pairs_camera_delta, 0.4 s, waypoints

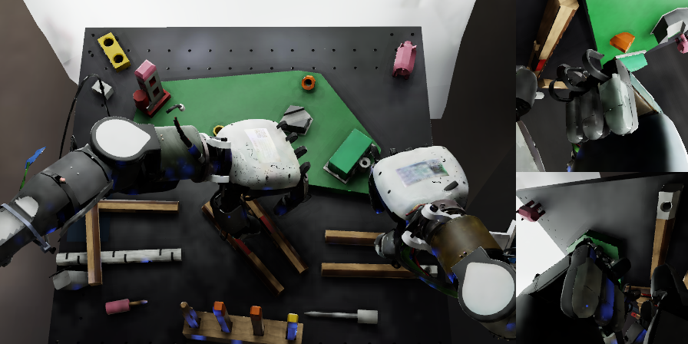R 154 63 846, -62 32 72, 7 93 -35, 28, tips 40 97 66, 43 43 72, 23 74 2, 36 73 -13, 47 71 -29. L 12 58 866, 34 80 49, 81 -51 28, 23, tips 35 -96 76, 32 -45 78, 25 -73 17, 41 -70 5, 56 -67 -8. Camera 854, -3 -37 -93

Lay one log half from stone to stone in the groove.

R: position x=+9 y=+18 z=+8 rotation rx=-5.0 ry=-6.2 rz=+11.3 grip=-3 index index_x=+0 index_y=-1 index_z=+0 | L: position x=+0 y=+0 z=+1 rotation rx=-0.1 ry=-0.1 rz=-0.1 grip=+6 thumb thumb_x=+0 thumb_y=+0 thumb_z=+0 index index_x=+0 index_y=-1 index_z=+0
